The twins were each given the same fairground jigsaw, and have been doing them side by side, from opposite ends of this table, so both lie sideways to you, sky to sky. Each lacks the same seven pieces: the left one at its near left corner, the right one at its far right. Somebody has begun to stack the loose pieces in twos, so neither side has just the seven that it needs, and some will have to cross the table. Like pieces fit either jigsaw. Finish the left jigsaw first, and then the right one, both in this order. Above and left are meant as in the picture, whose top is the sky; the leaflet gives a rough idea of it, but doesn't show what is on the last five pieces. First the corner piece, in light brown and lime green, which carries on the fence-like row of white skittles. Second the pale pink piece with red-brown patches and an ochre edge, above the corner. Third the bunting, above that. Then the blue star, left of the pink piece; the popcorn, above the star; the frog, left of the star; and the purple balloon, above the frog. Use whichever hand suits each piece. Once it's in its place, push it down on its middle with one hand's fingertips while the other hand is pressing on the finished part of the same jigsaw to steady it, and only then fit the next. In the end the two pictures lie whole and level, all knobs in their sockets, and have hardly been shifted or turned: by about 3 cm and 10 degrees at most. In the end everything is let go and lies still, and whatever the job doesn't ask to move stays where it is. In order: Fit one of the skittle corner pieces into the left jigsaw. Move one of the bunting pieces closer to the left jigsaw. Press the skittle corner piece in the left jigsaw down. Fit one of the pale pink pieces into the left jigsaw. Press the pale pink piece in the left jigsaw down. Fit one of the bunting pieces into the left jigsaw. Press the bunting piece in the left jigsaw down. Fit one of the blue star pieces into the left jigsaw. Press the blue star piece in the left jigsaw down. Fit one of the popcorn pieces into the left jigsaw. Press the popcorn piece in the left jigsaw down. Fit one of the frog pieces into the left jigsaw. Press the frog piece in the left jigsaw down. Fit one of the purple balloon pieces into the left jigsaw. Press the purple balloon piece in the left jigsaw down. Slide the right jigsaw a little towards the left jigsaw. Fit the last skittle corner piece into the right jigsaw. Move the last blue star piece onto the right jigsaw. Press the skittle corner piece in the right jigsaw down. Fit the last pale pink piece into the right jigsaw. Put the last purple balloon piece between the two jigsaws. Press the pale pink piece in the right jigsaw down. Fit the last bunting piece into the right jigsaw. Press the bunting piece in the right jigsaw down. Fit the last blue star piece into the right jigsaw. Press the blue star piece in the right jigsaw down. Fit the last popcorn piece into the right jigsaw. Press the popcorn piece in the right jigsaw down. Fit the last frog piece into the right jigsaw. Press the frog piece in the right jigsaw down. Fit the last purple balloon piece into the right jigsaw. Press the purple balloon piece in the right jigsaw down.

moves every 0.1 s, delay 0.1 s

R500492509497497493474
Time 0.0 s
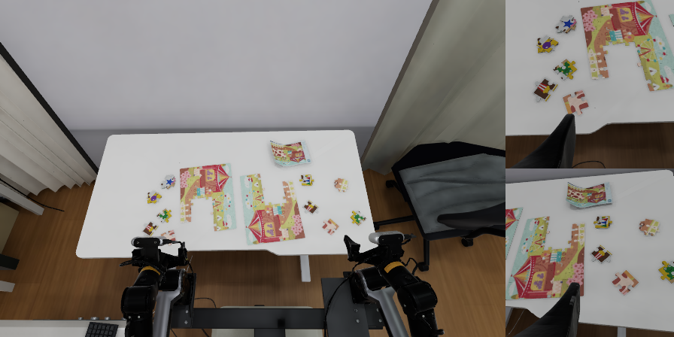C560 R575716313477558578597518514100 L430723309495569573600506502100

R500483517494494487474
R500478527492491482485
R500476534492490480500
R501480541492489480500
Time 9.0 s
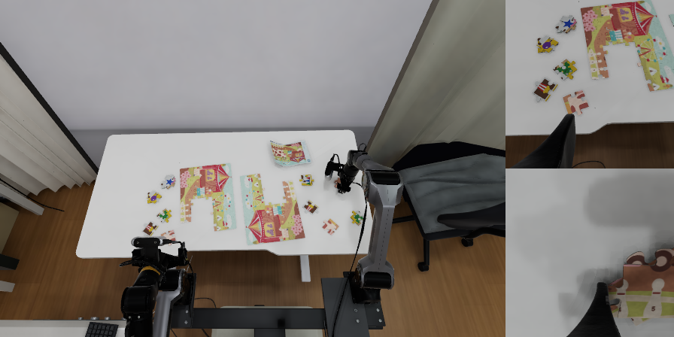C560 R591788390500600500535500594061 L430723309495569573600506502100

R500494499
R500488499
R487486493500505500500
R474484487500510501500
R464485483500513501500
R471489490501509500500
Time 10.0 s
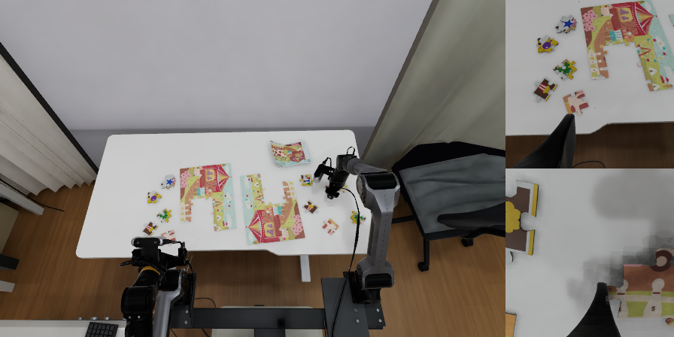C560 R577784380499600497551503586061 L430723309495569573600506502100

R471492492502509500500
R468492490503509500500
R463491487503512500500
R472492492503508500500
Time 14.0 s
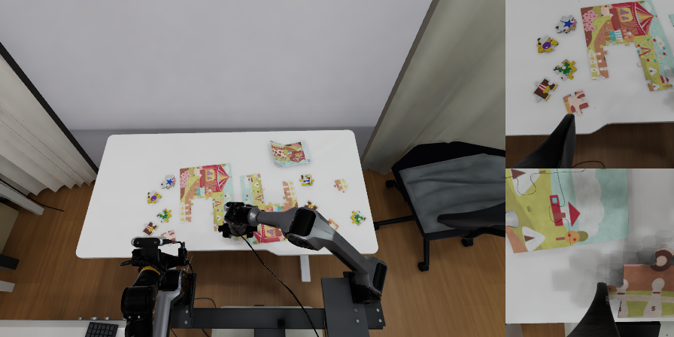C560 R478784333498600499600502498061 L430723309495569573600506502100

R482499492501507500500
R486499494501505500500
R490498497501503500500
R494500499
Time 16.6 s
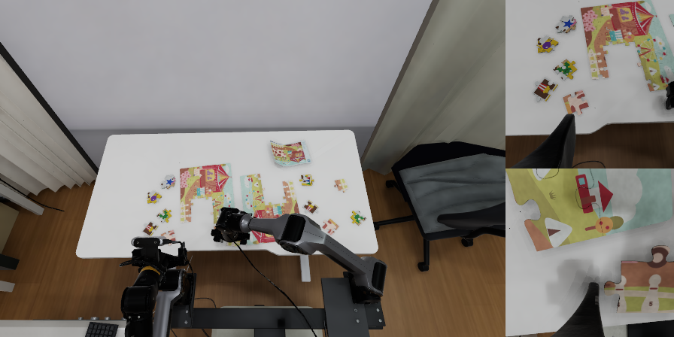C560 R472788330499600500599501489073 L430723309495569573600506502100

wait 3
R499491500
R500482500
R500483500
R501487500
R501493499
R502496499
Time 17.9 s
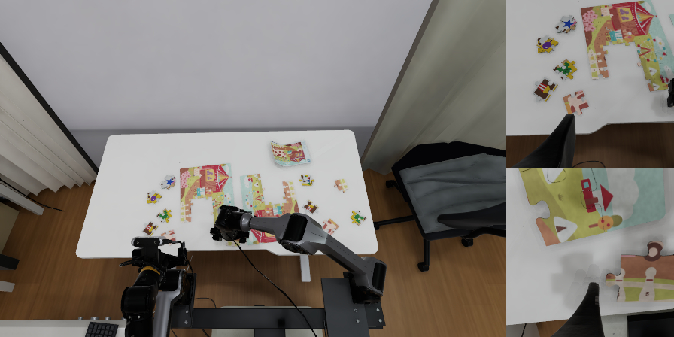C560 R471784330499600500599501489073 L430723309495569573600506502100

hold
hold
hold
hold
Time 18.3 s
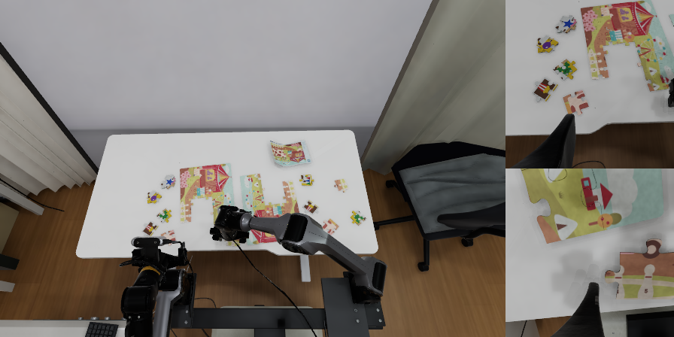C560 R471783330499600500599501489073 L430723309495569573600506502100

hold
R512497510499506500489 L503500509496501498473
R523494520499511500489 L507501517492502496473
R529493525499515500494 L509500523491503495486
R533496531500518500500 L513501527490503494500
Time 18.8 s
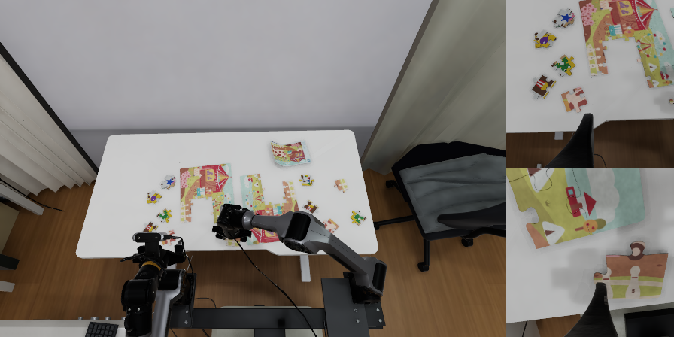C560 R477781333500600500598500482063 L430724312496574567600504501074

R533498531500519501500 L517502529490503493500
R531499528500518501500 L517503528490503494500
R531500528500518501500 L520506528490503495500
R532500529500518501500 L522508529490503496500
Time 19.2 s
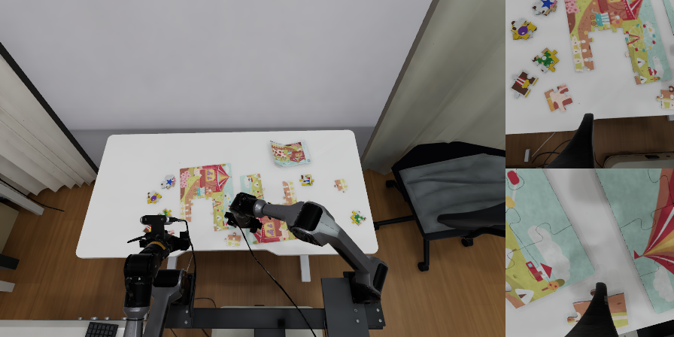C560 R485779342500600500594500466063 L435725319503582558600498497074

R530500526500517501500 L520509527491501496500
R531501527500518501500 L519512527491500498500
R532501528500519501500 L523515526490501498500
R529501525500517501500 L523515522491502498500
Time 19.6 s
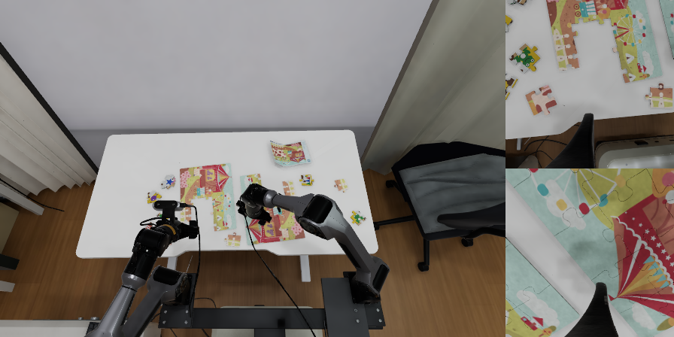C560 R496778351500600501585500447063 L442730328508589545600495494074

R530502526500517501500 L525518519491501498500
R532502527499518501500 L526522517491502499500
R529502524499517501500 L525521515492501499500
R531503525499518501500 L525523513492501500500
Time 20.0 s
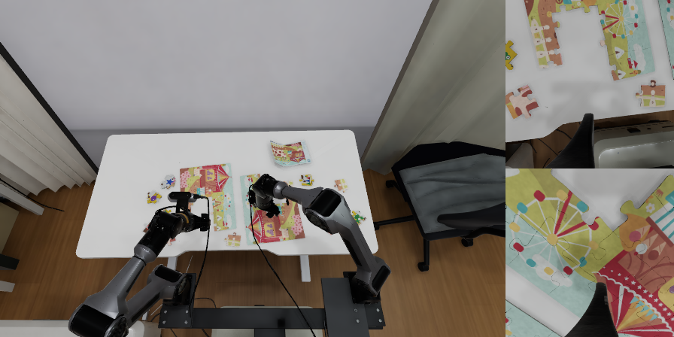C560 R506778360500600501574500432063 L449738333509593535599493493074

R531503526500519501500 L527525511491501500500
R528503523500517501500 L524523509492501501500
R529503524500518501500 L523525508493501501500
R532503526499519501500 L524528506493501502500
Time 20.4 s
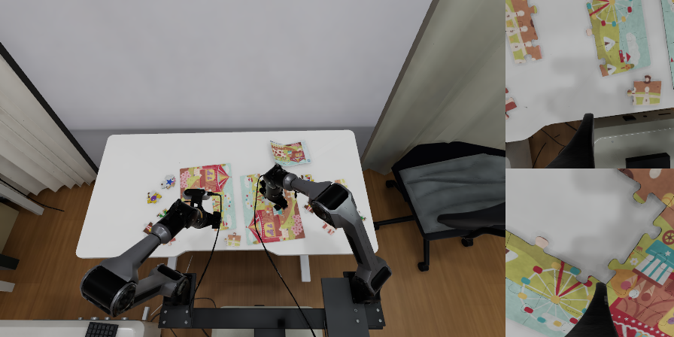C560 R515777368500600501560501420063 L456746336508597524599494492074

R529504523499517501500 L522526505494501501500
R530504525500518501500 L522528503494501502500
R530504526500519501500 L522530501493502502500
R527505524499517501500 L521528500494501502500
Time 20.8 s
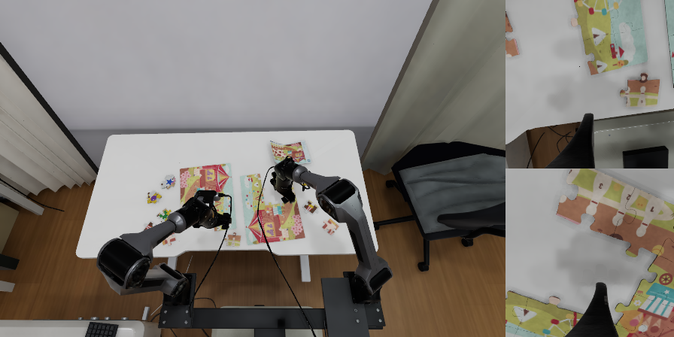C560 R524777377500600502544502410063 L463756336506599515599495491074

R530507525499518501500 L519529497494501503500
R533509524498518500500 L519531494494501503500
R531510521498517500500 L517529493494501503500
R532510521497518500500 L515531494495501503500
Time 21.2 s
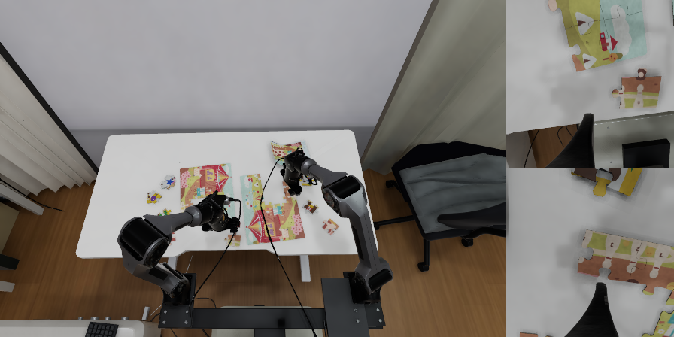C560 R534777387499600503527503404063 L469766334503600507599498490074

R533511523497518500500 L513532494496501503500
R532511521498517500500 L511531494497501502500
R530512519498516500500 L509527495498501502500
R526512516498514501500 L506521496
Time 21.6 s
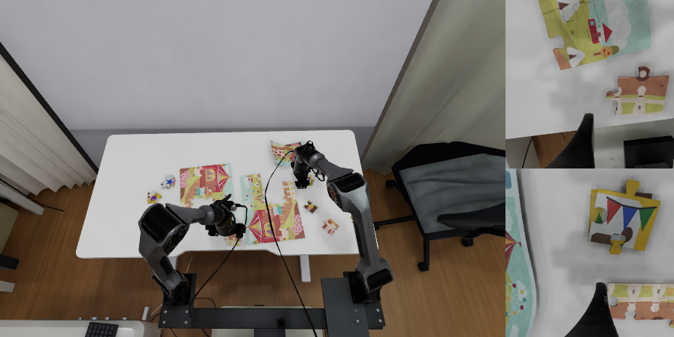C560 R543779395500600503510503401063 L472776332500600503599500489074

R523511513498512501500 L504518497499501501500
R519511510497511501500 L503514497
R516510507497509500500 L502512496498501501500
R513510505497508500500 L501510496
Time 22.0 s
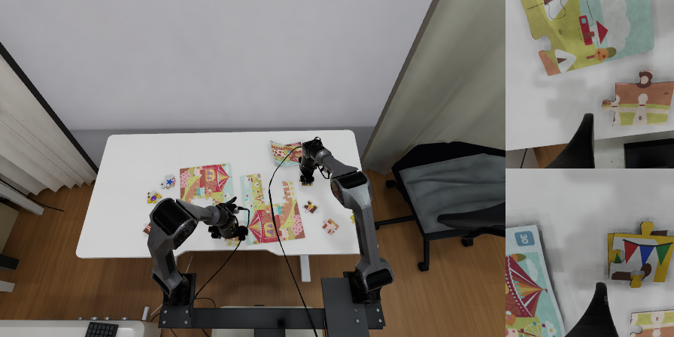C560 R549780399500600503500503400063 L473780332500600502599501489074

R510509502498506500500 L501508497
R506511499498504501500 L501507497
R503513497 L501507497
R502515496 L501508496
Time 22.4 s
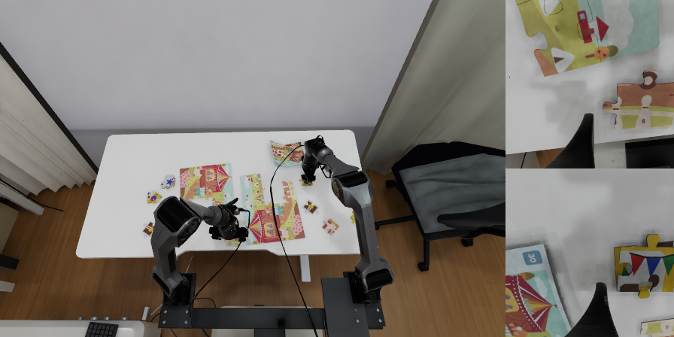C560 R551781401500600503496503400063 L473782331499600501599501488074

R501517495 L500509496
R501516495499501500500 L499507495
R501513496 L498505495
R502511497 L497504495
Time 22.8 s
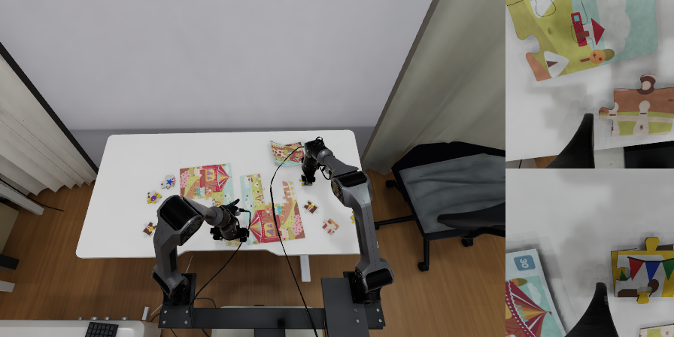C560 R551783400500600502495502400063 L474784331500600502599500489074

R502510497 L497503495
R502509497 L497503495
R502509497 L498502496
R502508497 L499502498
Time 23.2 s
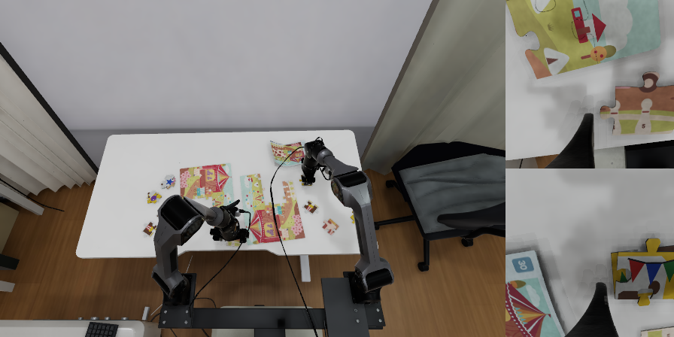C560 R551784400500600502495502400063 L474784330499600501599501488074

R501505498 L499501499
R500502499
hold
hold
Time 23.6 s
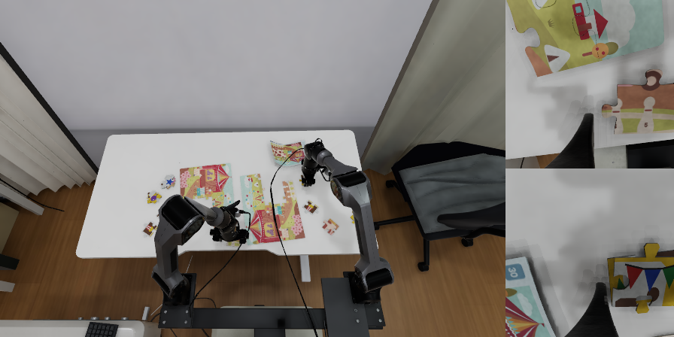C560 R551785399500600501495501400063 L473785330499600501599501488074

hold
R501504499 L501504500
R501508499500499500500 L502508500
R501508499 L502507501
R501507499 L502504501
R501504499 L502501502
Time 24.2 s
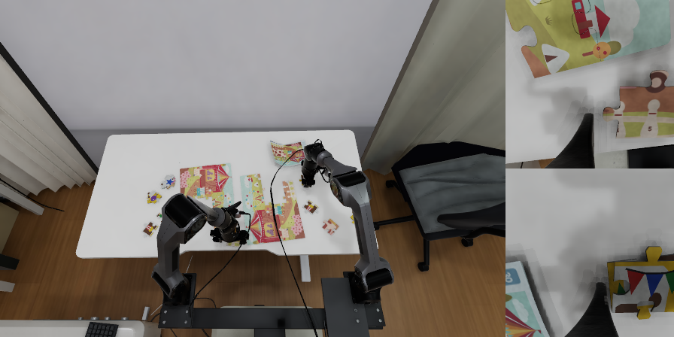C560 R551787399500600501495501400063 L473787330498600501599502488074

R501502500 L502503503
L503506503
L503506504
L502504502
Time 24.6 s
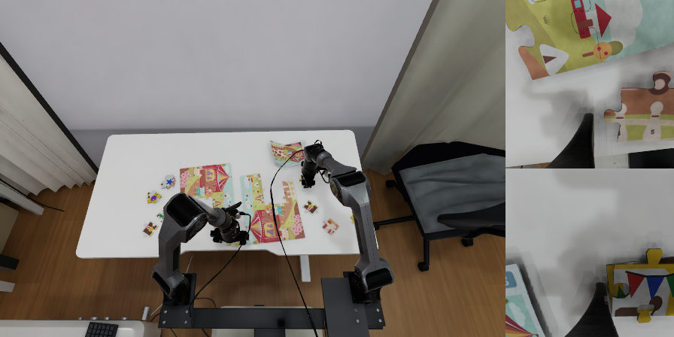C560 R551788399500600501495501400063 L473788329498600500599502488074

L500503501
L501503501
L501503501
R501500500500500500495 L501502501500499500495
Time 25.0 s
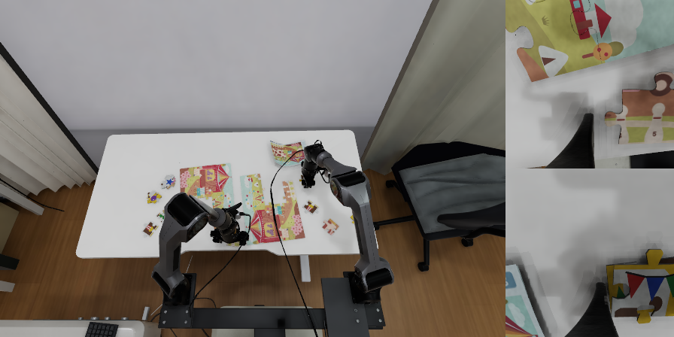C560 R551788399500600501495501400063 L473788329498600501599502487074

R501500500500500500495 L501502501500499500495
R500500500500500500495 L500502501500499500495
R500500500500500500495 L499502500500499501495
R500500500500500500495 L499502500500499501495
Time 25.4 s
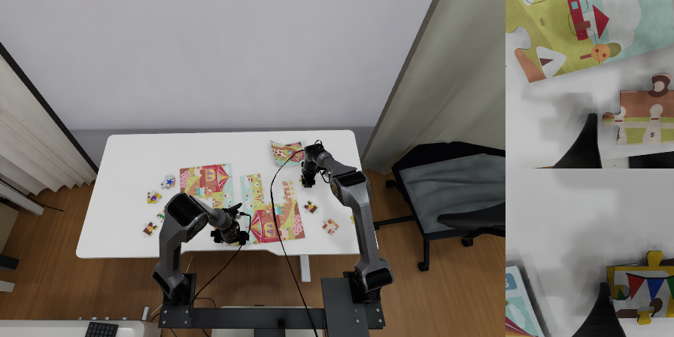C560 R552788399500600501495501400057 L474788330499600501599501488067

R500500500500500500495 L499502500499500500495
R500500500500500500495 L499502500499500501495
R500500500500500500495 L499502500499500501495
R500500500500500500495 L499502500499500501495
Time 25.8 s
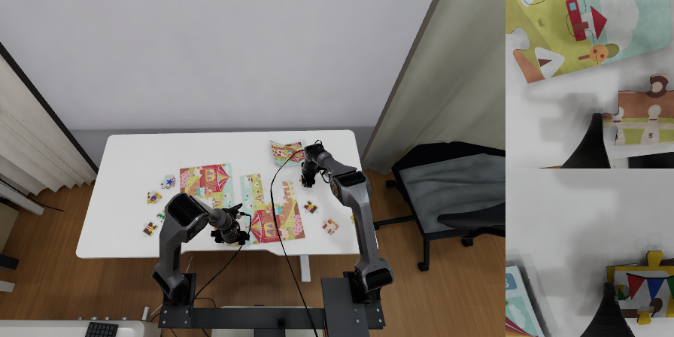C560 R552788399500600501495501400051 L474788330499600502599502487062

R500500500500500500495 L498502500499500501495
R500500500500500500508 L498502500499500501495
L499502500499500501508
L499502499
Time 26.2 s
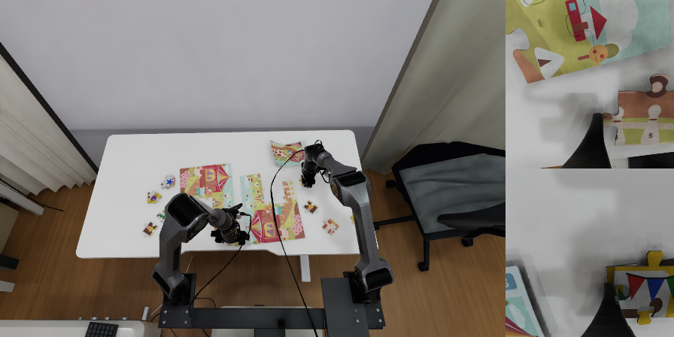C560 R552788399500600501495501400051 L474788330499600502599502487062

L499502500
L499502500
L498502500
L498502500
L498502500
L499502500
L499502499
L499502499
L499502500
L498502500
L498502500
R500494500 L499493501500500500500
R500488500 L501484502
R489485491500497500500 L491482505500507500500
R479481481500494501500 L483481508500514500500
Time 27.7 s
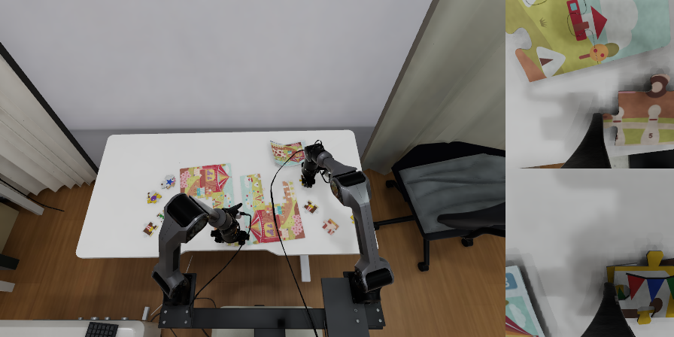C560 R552787398500600501495501400051 L473786330498600502599502486062

R481484483500495500500 L485486507500513500500
R475486480501493501500 L480489506500515500500
R472487478501492501500 L476490507500517500500
R478490483501494501500 L481491506500514500500
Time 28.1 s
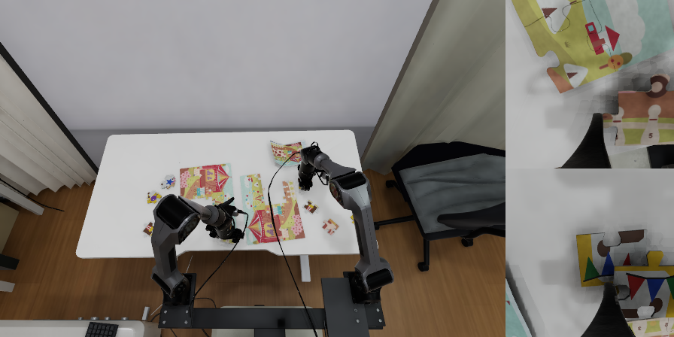C560 R545784391500600499502499400051 L467783332499600502595502469062

R474490481501493501500 L479492507500516500500
R471490478502492501500 L475492508500517500500
R477491483502494500500 L480493506500514500500
R473492481502493500500 L478493507500516500500
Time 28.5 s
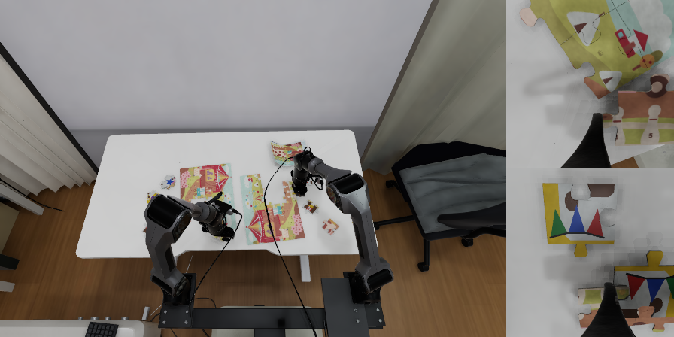C560 R537782384500600500511500401051 L459782335499600502588502453062

R472493478502492500500 L475493509500518500500
R479493483502494500500 L479494507500515500500
R476494481501492500500 L477494507500516500500
R473494478501491500500 L474494508500517500500
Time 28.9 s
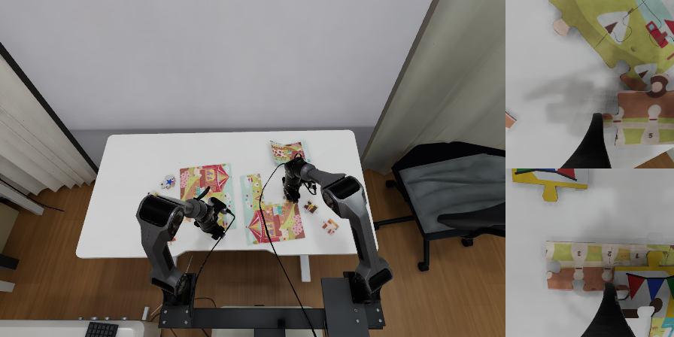C560 R530782377500600500518500402051 L452782337499600503579502439062

R480494484501493500500 L480494506500514500500
R476495480502492501500 L478495506500516500500
R473496478502491501500 L476495508500517500500
R480496484502494500500 L480495507500514499500
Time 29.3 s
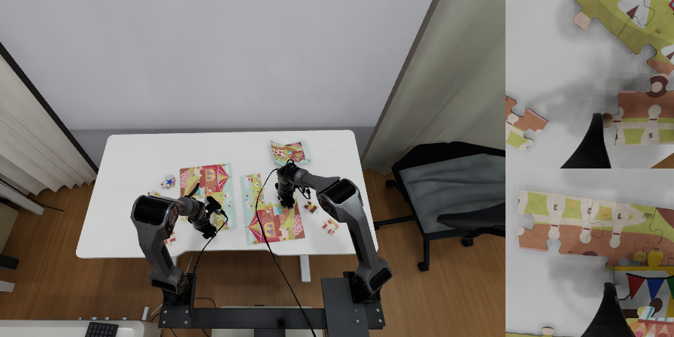C560 R523782370500600499527499404051 L444782339499600502567502425062

R475497481502492500500 L479495509501516499500
R473498478502491500500 L476496512501518499500
R480498482502493500500 L482495511501514500500
R477500480501492500500 L480497511501516500500
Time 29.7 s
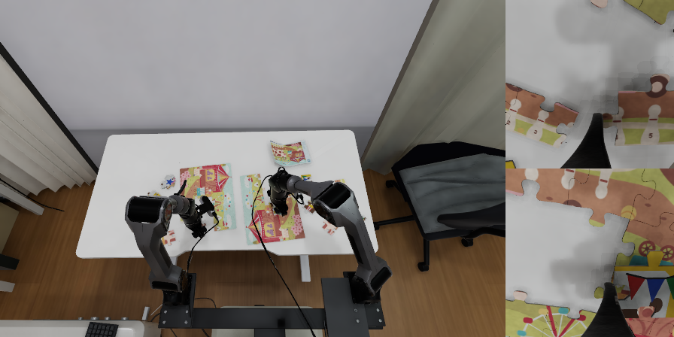C560 R516782364500600500535500406051 L437782341500600502554502416062

R475503479501492500500 L478498510500516500500
R480502484502493500500 L481499508500515500500
R484505487501495500500 L480500508500516500500
R490507493501497500500 L479501507500516500500
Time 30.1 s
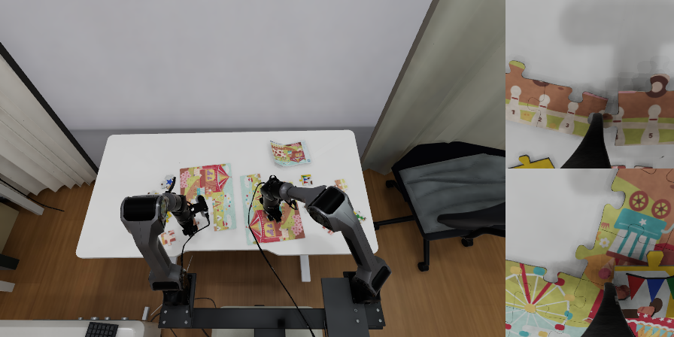C560 R509783357499600500543500410051 L430782344500600503538503407062

R494506496 L482501507500514499500
R496505498 L484502506500513499500
R497504499 L486502505500512499500
R498504500 L488503505500511500500
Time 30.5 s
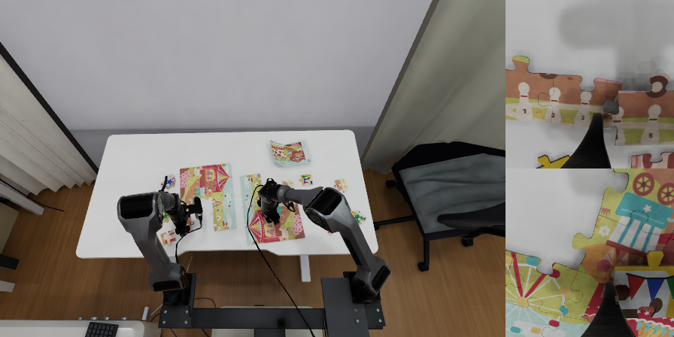C560 R508785356499600500544500410051 L423784345501600502523502403062

R498503499 L489502505500510500500
R498503499 L492501505501507500500
R498502499 L497501504501506500500
R499502499 L501501502501504500500
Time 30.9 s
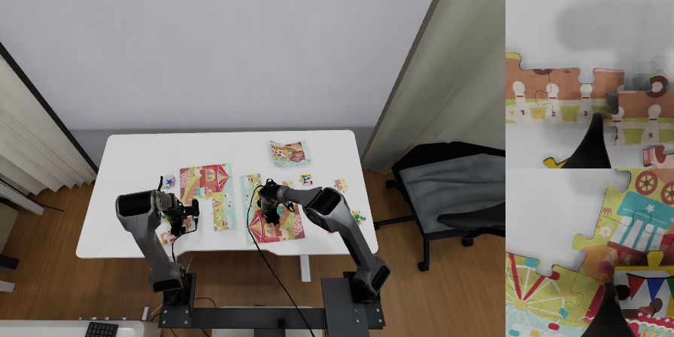C560 R508786356499600500544500410051 L421785344501600501515501401062

R499502499 L504502501501503500500
R499502499 L504502499
R499502499 L504501498
L503500498
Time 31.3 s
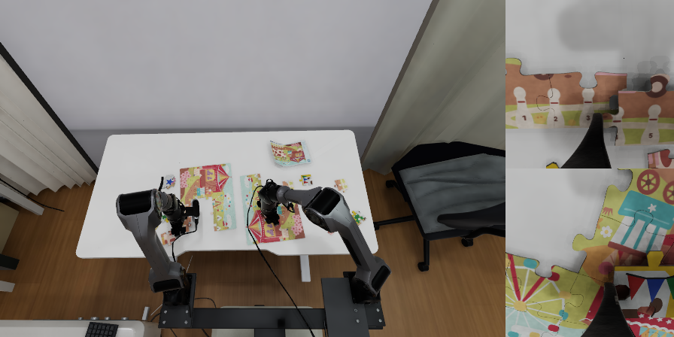C560 R508787356499600500544500410051 L421786345501600502513502401062

L502499499
hold
hold
hold
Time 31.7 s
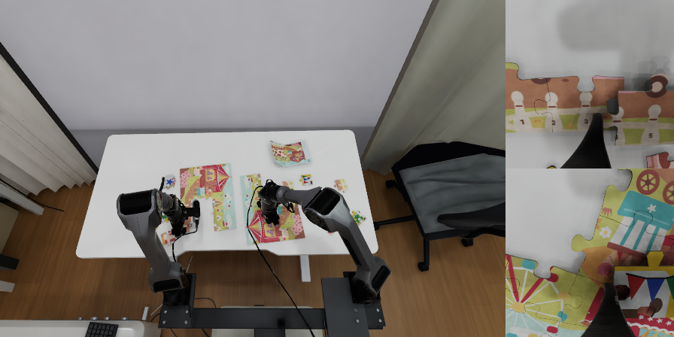C560 R508787356499600500544500410051 L422786345501600502512502401062

hold
hold
hold
hold
R500500500500500500514 L503503498500501500500
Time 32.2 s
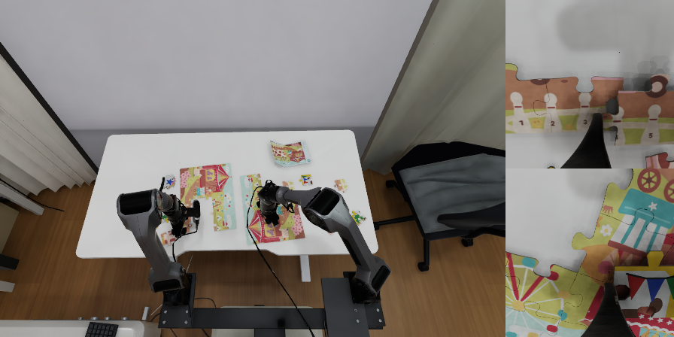C560 R507787356499600501544501410051 L422786344501600502512502401062

R500500500500500500511 L506506496
R500500500500500500506 L505506497
L503505498
L501504499
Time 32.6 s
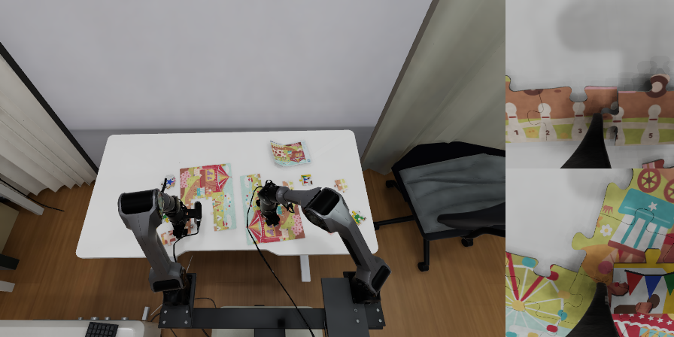C560 R507787356499600501544501410062 L423787344501600502511502401062

R500498500 L500503499
R500495500 L500503499
R500493500 L500502499
R500490500 L500502499
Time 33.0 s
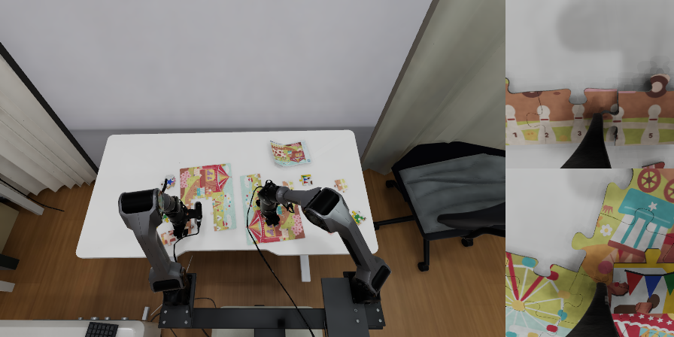C560 R507787356499600501544501410062 L424787343501600502511501401062

R500487500
R500485500
R500486500
R500489501
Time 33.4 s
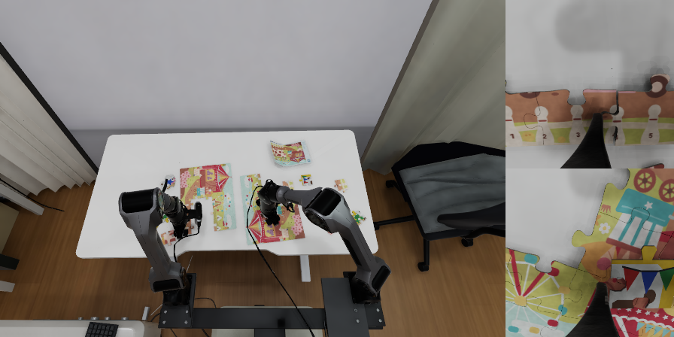C560 R507785355500600501544501410062 L424788343501600501511501401062

R500492501
R500493501
R499493501
R499493501
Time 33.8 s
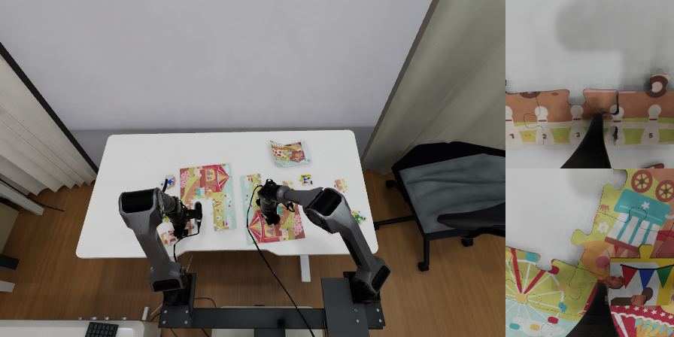C560 R508784355500600500544500410062 L423788343501600501511501401062

R499494501
R500496501
R500498501
hold
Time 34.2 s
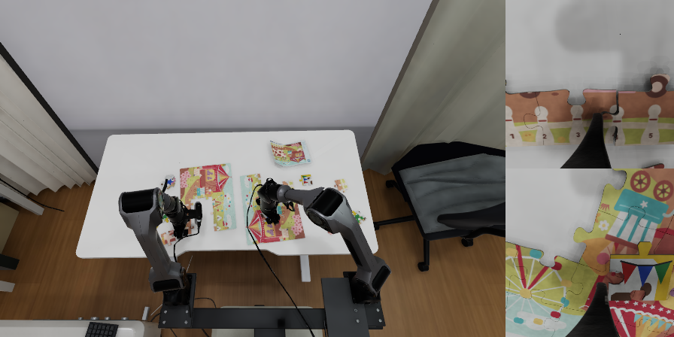C560 R507783356500600501544501410062 L423788343501600501511501401062

hold
hold
R488495508503494503460 L500500500500501500514
R477490517507488507460 L500500500500501500508
R477490517507488507460
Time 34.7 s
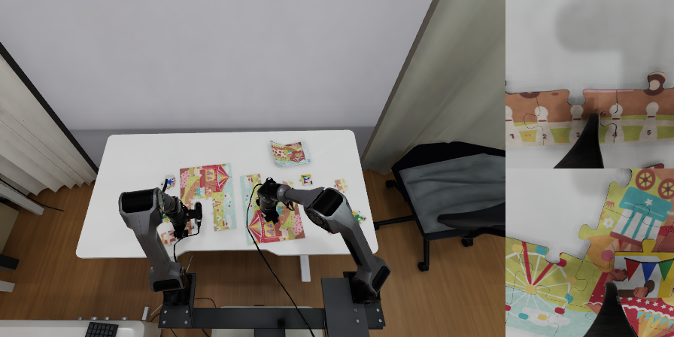C560 R505781358497600503547504412030 L423788343501600501511501401072

R472494519508486507470 L500495500
R467496521509484508483 L500489500
R471499518508486506500 L500489500
R470502519509485506500 L503490500
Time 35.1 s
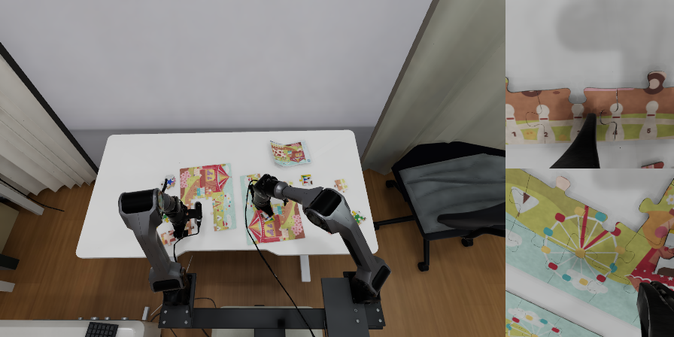C560 R497778363489599510558514420000 L423787343501600502511502401070

R467503521510485507500 L506493500
R471504518509486506500 L507495500
R469504520510486506500 L504496500500499499460
R466505521511485506500 L501497500500499499460
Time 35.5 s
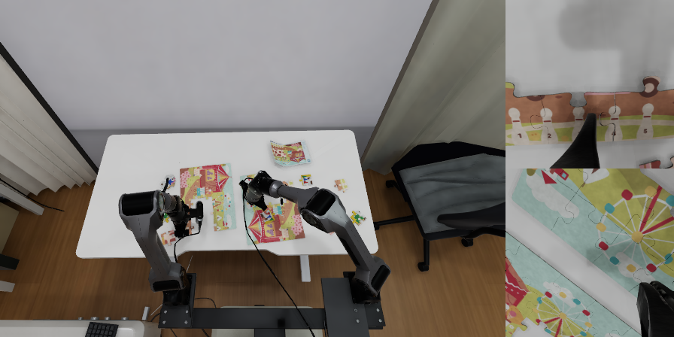C560 R487777370480596517568526432000 L425785344501600502510502401056

R470506518510487505500 L500497500500499500460
R468507520511486505500 L500499501500499500464
R466508522512485505500 L500501501500498500477
R470507519511487505500 L500501501500499500495
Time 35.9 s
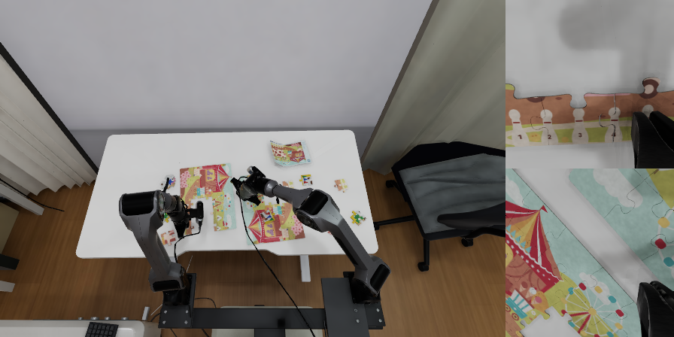C560 R478779377472593524575537446000 L425785344501600502510502401000

R469510520512486505500 L500502502
R467513521514485505500 L500504502
R471512518512487504500 L500504502
R481515510508492503500 L500505503
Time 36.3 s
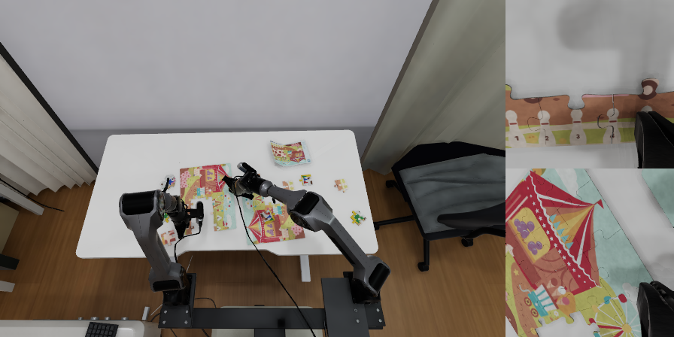C560 R469782384463588531580546462000 L425786343501600501510501401000

R490516504504496502500 L500506504
R494514501502498501500 L500506503
R495511500 L500505503
R496508501 L500504502
